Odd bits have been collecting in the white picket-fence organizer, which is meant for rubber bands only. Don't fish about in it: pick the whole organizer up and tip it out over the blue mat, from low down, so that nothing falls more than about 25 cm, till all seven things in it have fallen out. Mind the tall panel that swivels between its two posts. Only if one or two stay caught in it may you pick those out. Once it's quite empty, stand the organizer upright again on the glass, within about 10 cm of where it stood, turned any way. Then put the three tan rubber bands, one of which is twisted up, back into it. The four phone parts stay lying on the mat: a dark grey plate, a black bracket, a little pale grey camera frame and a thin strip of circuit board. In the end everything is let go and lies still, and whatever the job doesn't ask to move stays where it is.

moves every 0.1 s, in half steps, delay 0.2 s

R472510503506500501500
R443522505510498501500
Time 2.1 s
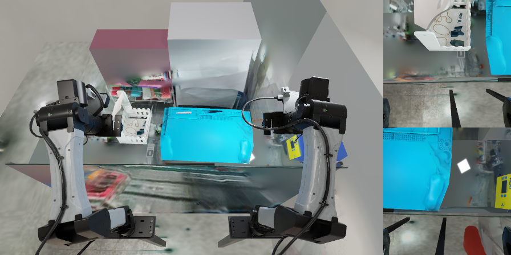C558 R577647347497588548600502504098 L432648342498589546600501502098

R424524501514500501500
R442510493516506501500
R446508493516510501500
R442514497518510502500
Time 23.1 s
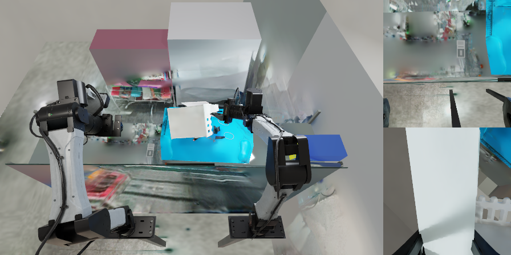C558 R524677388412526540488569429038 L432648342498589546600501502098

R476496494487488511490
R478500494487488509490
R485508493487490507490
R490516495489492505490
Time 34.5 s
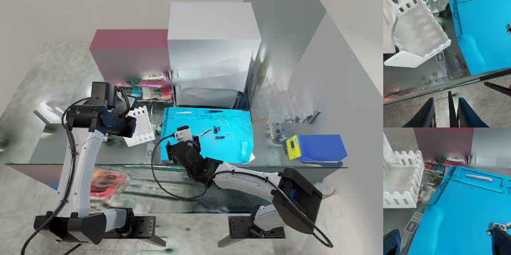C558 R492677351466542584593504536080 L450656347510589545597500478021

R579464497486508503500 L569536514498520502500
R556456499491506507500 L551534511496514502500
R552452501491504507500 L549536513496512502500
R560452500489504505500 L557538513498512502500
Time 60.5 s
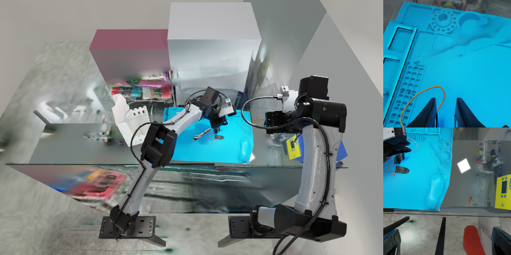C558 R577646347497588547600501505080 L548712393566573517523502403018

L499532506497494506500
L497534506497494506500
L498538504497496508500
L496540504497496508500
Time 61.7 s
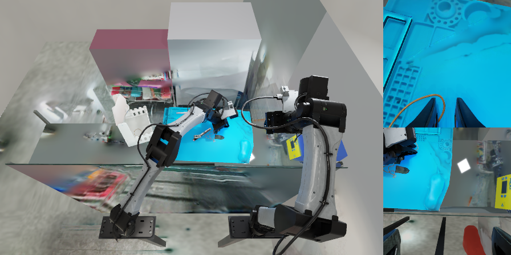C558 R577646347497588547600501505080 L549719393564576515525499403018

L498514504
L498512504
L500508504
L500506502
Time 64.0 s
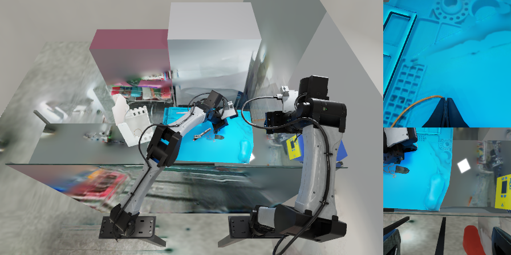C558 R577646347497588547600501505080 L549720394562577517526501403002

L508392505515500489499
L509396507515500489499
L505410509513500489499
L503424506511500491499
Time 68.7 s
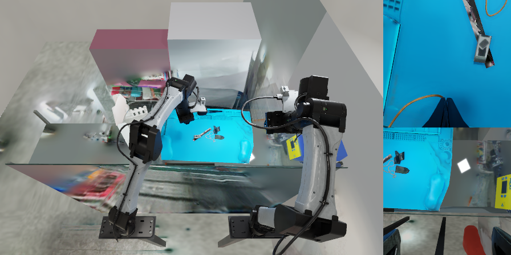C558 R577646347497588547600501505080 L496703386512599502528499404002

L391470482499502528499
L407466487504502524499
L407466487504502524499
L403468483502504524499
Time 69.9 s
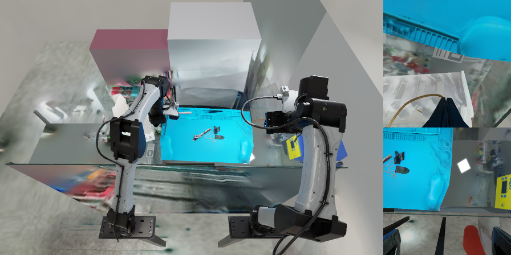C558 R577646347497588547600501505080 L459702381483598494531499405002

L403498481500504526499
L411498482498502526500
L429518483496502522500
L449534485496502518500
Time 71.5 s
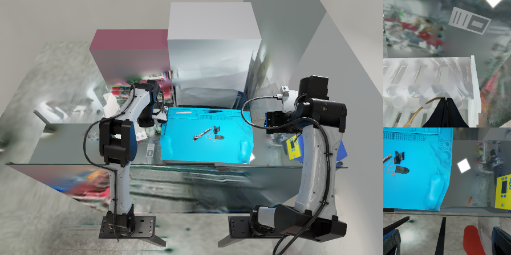C558 R577646347497588547600501505080 L445704381470595502528511405002

L473578467477498506499
L475576468477498506499
L475576466475498506499
L475576466475498506499
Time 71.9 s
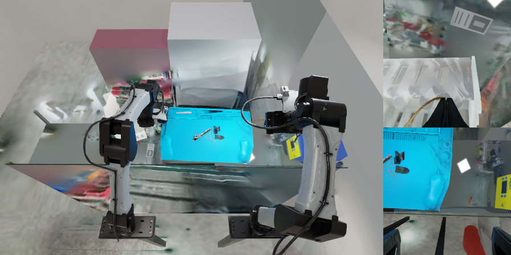C558 R577646347497588547600501505080 L445704382470595503528512405002

L475578466475498506499
L473578463475498506499
L473578463475498506499
L475578464475498506499
L475576466475498506499
L475576466475498506499
L473576465475498506499
L473578463475498506499
L500500500500500500499
L500500500
L498504498
L496506498
L496506498
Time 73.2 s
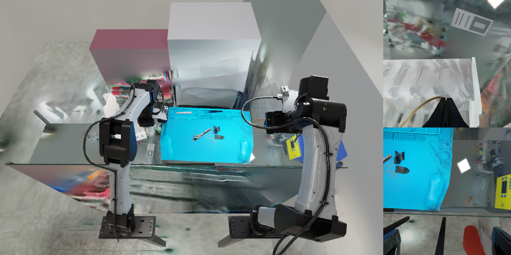C558 R577646347497588547600501505080 L445704382470595503528512405002

L496506496
L496506496
L496506496
L496506496
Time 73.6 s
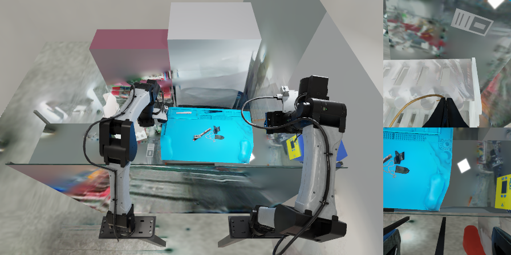C558 R577646347497588547600501505080 L446704382470595503528512405002

L496506496
L496506496
L496482496
L496456496
L474452498494496503499
L457456504496494504499
L449468509498494504499
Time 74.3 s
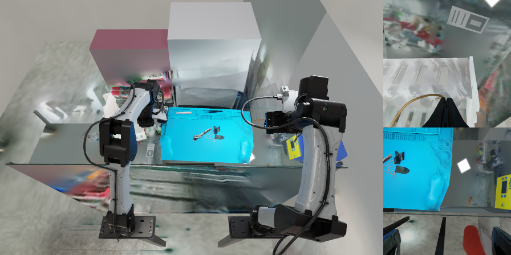C558 R577646347497588547600501505080 L445703380470595500528509405002

L451476506495496506499
L461478506497498506499
L467478507
L469478507499500506499
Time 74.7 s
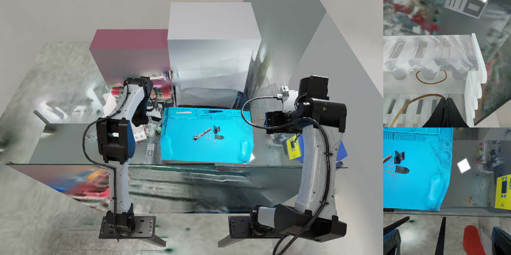C558 R577646347497588547600501505080 L439701380469595494533505406002

L469478505
L471480505499500506499
L473478506
L473478506500500504499
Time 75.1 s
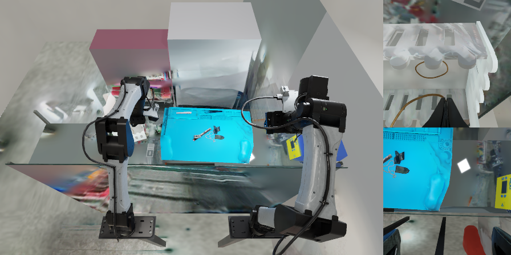C558 R577646347497588547600501505080 L435701380468594491534503406002

L477478506
L483478506
L487478507504502504499
L489476507504502504499
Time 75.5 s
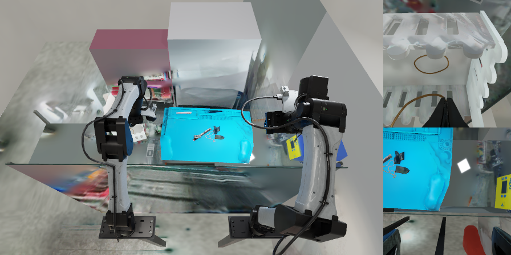C558 R577646347497588547600501505080 L432701379468594489535501406002

L491476507504502504499
L491482505
L494490503
L496494500
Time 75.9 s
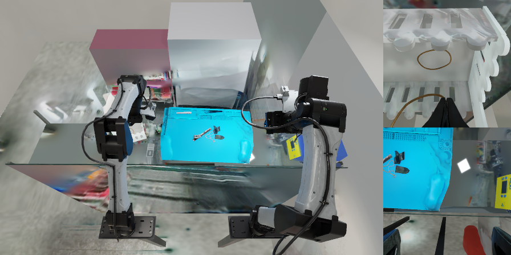C558 R577646347497588547600501505080 L432699380467594490534502406002

L498494500
hold
hold
hold
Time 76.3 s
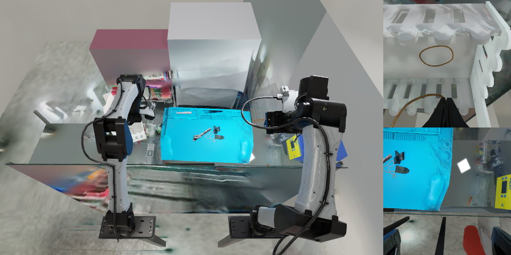C558 R577646347497588547600501505080 L431699380466593490534503406002

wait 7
L500520496500502498499
L501540494498504498499
L501550488496504498499
L501542486494504497499
L501532490
L503526494
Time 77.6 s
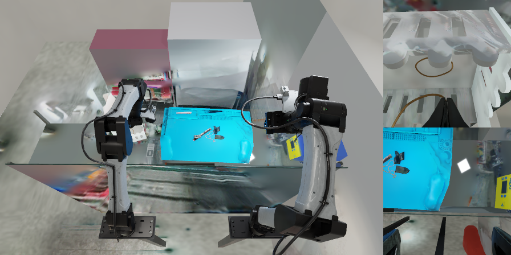C558 R577646347497588547600501505080 L431706380466593489533501405002

L503526492
L503524492
L503524492
L503522494
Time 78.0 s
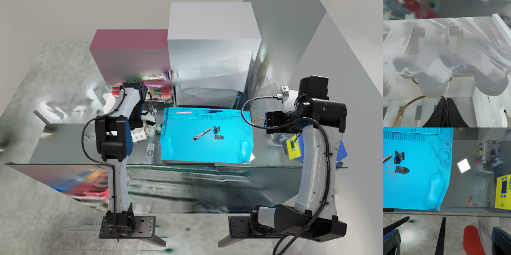C558 R577646347497588547600501505080 L431709379466593489532501405002

L503524494
L503520494
L503516492
L503512492
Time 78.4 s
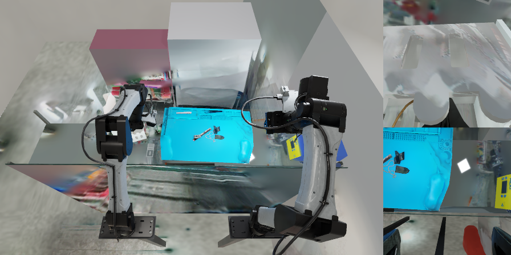C558 R577646347497588547600501505080 L431711380466593490532501405002

L503512492
L503512494
L503512494
L503508494
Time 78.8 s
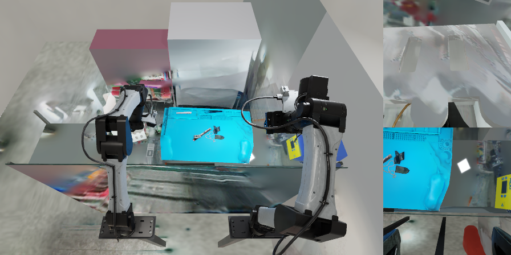C558 R577646347497588547600501505080 L431712379466593490532501405002

L502504496
hold
hold
hold
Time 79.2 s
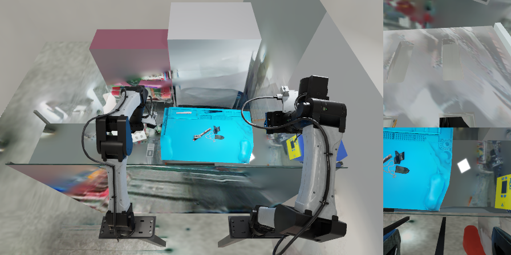C558 R577646347497588547600501505080 L431713378466593489532500405002

L500498500502500498517
L500498500502500498517
L500496500500500500512
L502492502
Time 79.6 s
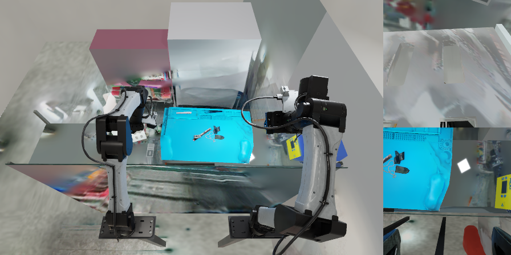C558 R577646347497588547600501505080 L431714378466593489532500405012

L502492504
L502492504
L503446506505502492500
L503398506507504487500
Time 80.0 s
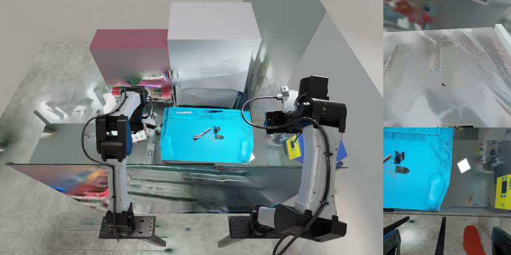C558 R577646347497588547600501505080 L431714378466593488532500405018

L537384511512506479500
L571396515516508475500
L596446507510508477500
L610488502504508478500
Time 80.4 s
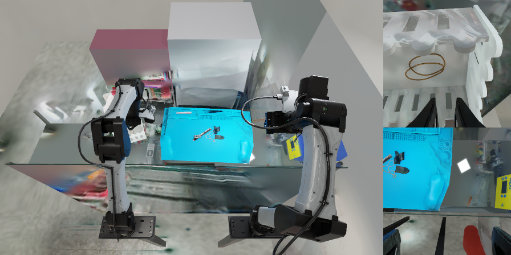C558 R577646347497588547600501505080 L432700378472595491531500405018

L611508496502504480500
L581508497499500486500
L577508495501498488500
L583506498501498486500
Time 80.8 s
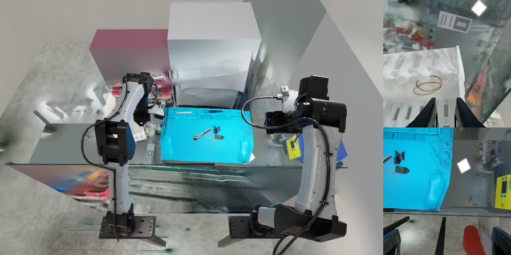C558 R577646347497588547600501505080 L447695379481598496525501403018

L597506495501500486500
L579506497501498488500
L580508501503498486500
L584510502503498486500
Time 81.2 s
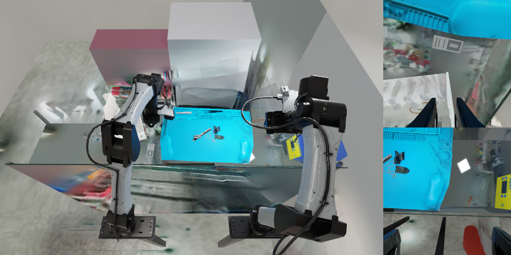C558 R577646347497588547600501505080 L459695377487599497524500403018

L594512503503498484500
L580512501501500486500
L582518502499498486500
L584526502499498486500
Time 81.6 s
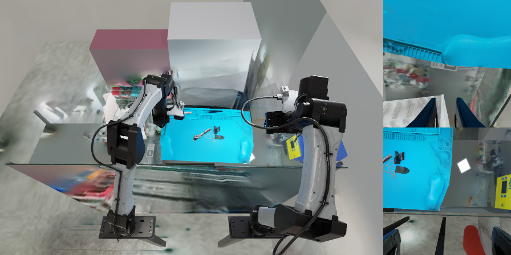C558 R577646347497588547600501505080 L472695377494600500522501402018

L596534501499500484500
L581538495495500487500
L581544493493500487500
L585550496493500487500
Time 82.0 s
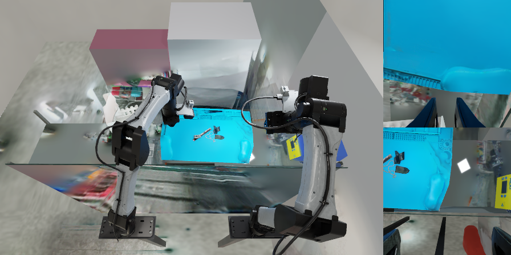C558 R577646347497588547600501505080 L482694377501600504521504402018

L597554495495500486500
L579550493493500489500
L577550491491500489500
L581554491493500487500
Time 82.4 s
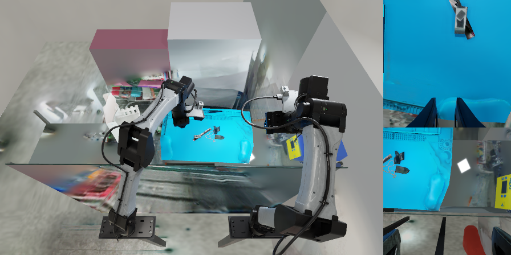C558 R577646347497588547600501505080 L494697377508599506519505402018

L591554496495502486500
L578550487491502489500
L568552486489502491500
L559548493493500491500
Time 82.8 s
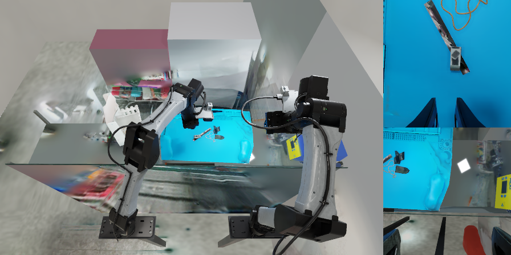C558 R577646347497588547600501505080 L506700377515598508518505402018

L557544495495500491500
L553542491493500493500
L545546490492500495500
L539546494492500497500
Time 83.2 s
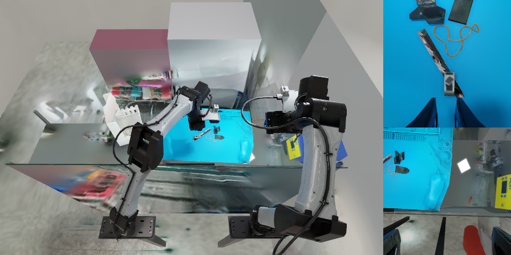C558 R577646347497588547600501505080 L513702377521597508517505402018

L535542493492500497500
L533542493492500497500
L535542493492500497500
L535540493492500497500
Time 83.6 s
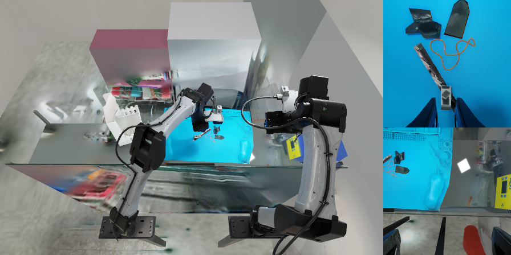C558 R577646347497588547600501505080 L517703377523597508516505401018

L531540493492500499500
L525538494492500499500
L521536494494500499500
L518536496494500499500
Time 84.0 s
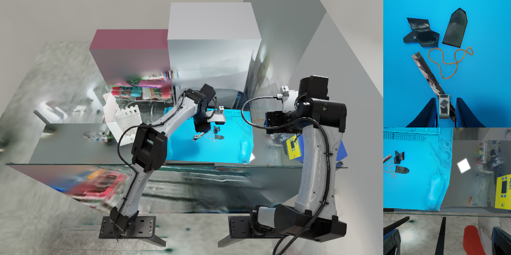C558 R577646347497588547600501505080 L520704376525597508516504401018

L517536494492500501500
L513538491492500503500
L513532491494500501500
L507518493
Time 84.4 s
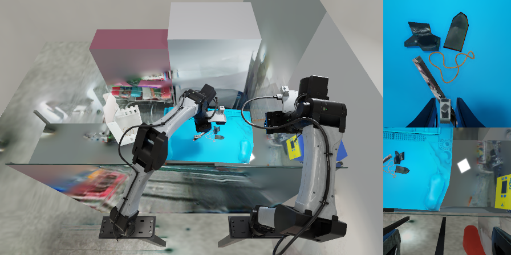C558 R577646347497588547600501505080 L521705377525596508516504401018

L502506498
L498506498
L498506500
L498506500
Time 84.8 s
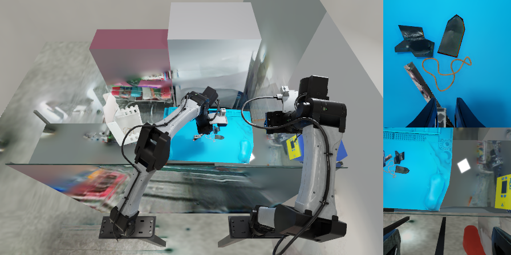C558 R577646347497588547600501505080 L522708376525597506516502401018

L498506498
L496506500
L496506498
L496504498
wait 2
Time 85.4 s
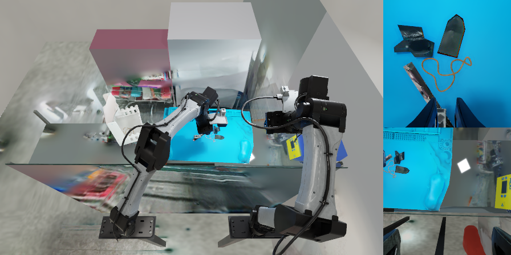C558 R577646347497588547600501505080 L522708376525597506516502401018

hold
hold
L520512496502496504519
L537524489501494508519
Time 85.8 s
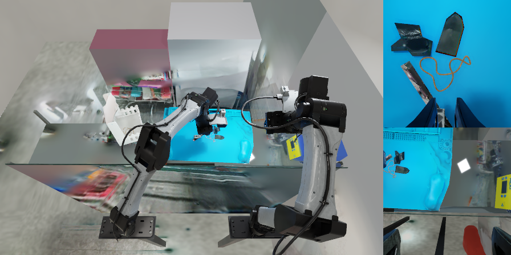C558 R577646347497588547600501505080 L522709376525597505516501401018

L547532486503494510509
L547526490507492511500
L528506505509492507500
L513500515510492505500
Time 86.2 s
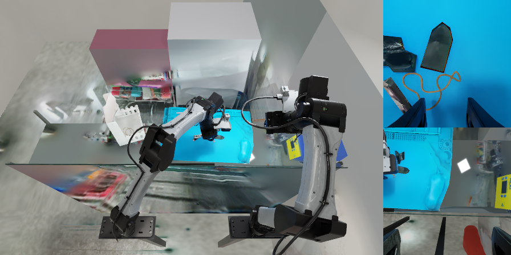C558 R577646347497588547600501505080 L527714372521598503517499401036

L502502518506494505500
L501508516506496505500
L499506514504498504500
L497504512504498504500
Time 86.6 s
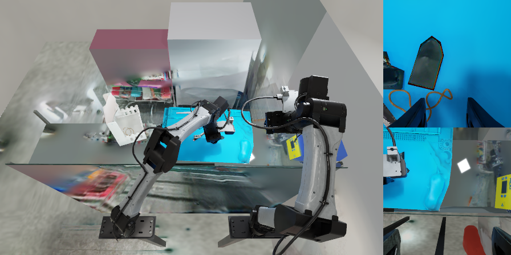C558 R577646347497588547600501505080 L530717371519598504519500402036

L497504512504498504500
L497504512
L497506512
L495510510504498504500
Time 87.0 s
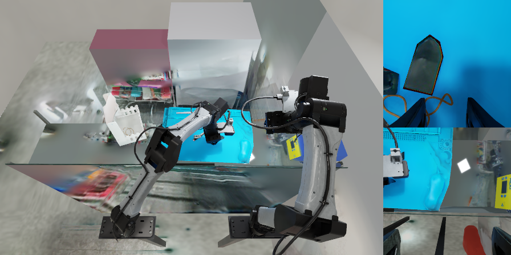C558 R577646347497588547600501505080 L530719371518598503519499402036

L495510510501498506500
L493512507501498506500
L495508508
L493506507
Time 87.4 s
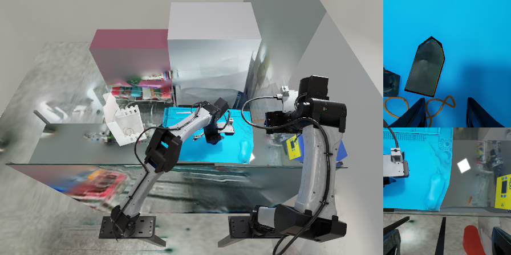C558 R577646347497588547600501505080 L530720371518598503519500402036

L493506507
L493506507
L495506508
L495506506
L495506506
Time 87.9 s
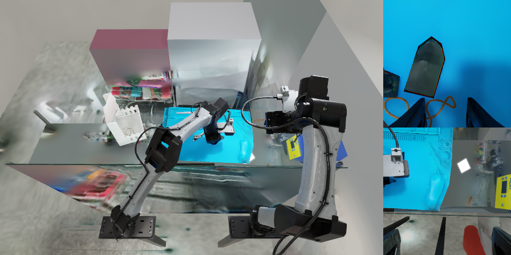C558 R577646347497588547600501505080 L530720371518598503519499402036

L496506504
L498506504
L496506504
L498506504
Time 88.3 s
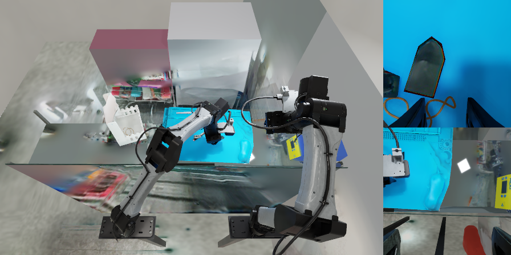C558 R577646347497588547600501505080 L530720371517599503519500402036

L498506504
L498506504
L498506504
L498506504
L498506504
L498506504500500500485
L498506504500500500485
L496506500498500500492
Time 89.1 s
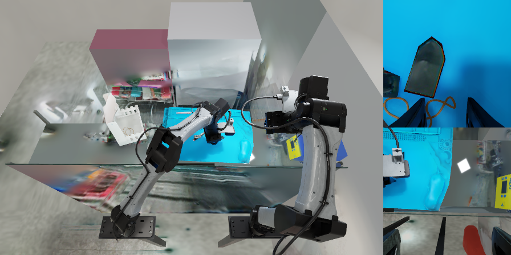C558 R577646347497588547600501505080 L530720371516599504519500402033

L496506500
L496506500
L496506500
L500482502502500498507
L501460506507500495500
L505426511513500489500
L509394513518500484500
L509396513517500486500
L507398509515500485500
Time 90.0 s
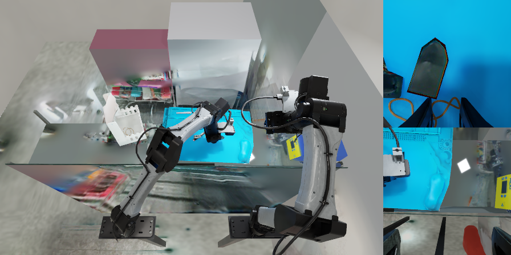C558 R577646347497588547600501505080 L530720372516599505519502402025

L512404503513502485500
L514410501511502485500
L514412499511502485500
L514412499511502485500
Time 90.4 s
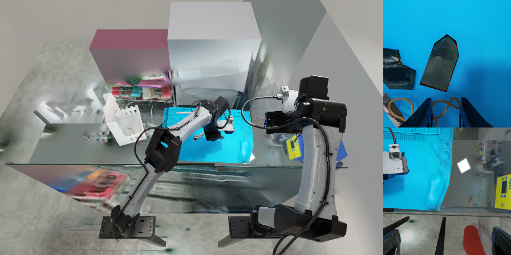C558 R577646347497588547600501505080 L529718373516598508520504402025

L512418499509502485500
L510438497507502489500
L509466495503502492500
L505492492
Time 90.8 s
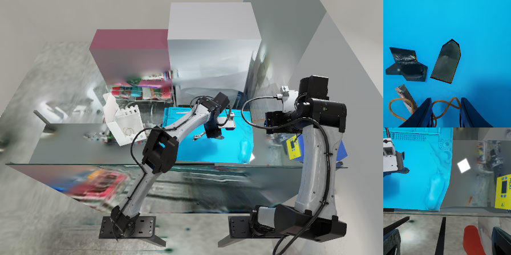C558 R577646347497588547600501505080 L530708375521597513521509403025

L503504492
L503504494
L504498498
L504498500
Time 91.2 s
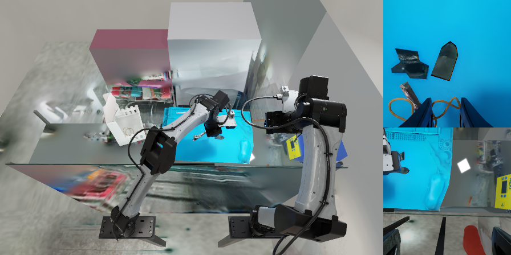C558 R577646347497588547600501505080 L530707374522597512520508402025

L504496500
L502496500
L502496502
hold
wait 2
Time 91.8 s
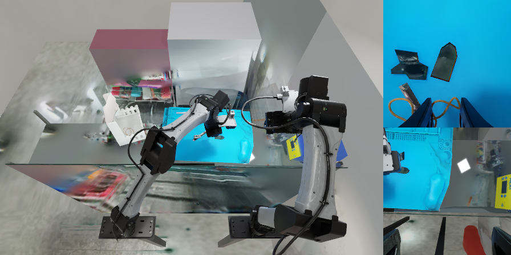C558 R577646347497588547600501505080 L531707374522597512520508402025

L472490503497498506500
L441482507495498512500
L419474511497496516500
L438474522501496510500
L434474522503496512500
L426480517500498518500
